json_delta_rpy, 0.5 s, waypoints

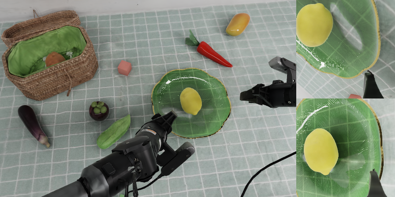R 366 -293 102, 40 48 -78, -1 -85 -53, 33. L 302 -22 108, 53 -24 -81, -44 74 -51, 33. Camera 96 23 686, 45 -4 -89, -10 -100 0

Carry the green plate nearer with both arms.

{"done": true}
